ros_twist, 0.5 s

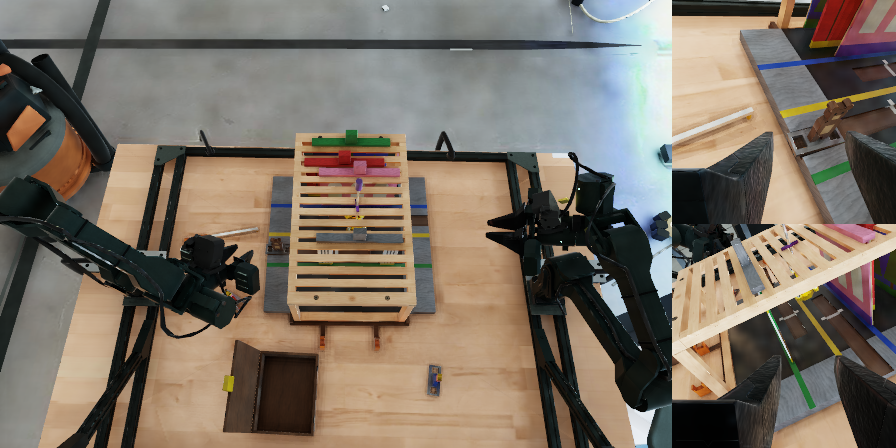R 72 -291 214, 18 91 -37, 90 -30 -30, 30. L 54 224 111, 71 -46 -53, -39 -89 25, 39. Camera -297 12 1047, 41 1 -91, 2 -100 0

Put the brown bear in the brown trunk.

right_twist: {linear: {x: 0.000, y: 0.000, z: 0.000}, angular: {x: 0.00, y: 0.00, z: 0.00}}
right_gripper: {position: 0.030}
left_twist: {linear: {x: 0.004, y: -0.044, z: -0.032}, angular: {x: 0.14, y: -0.13, z: -0.07}}
left_gripper: {position: 0.040}
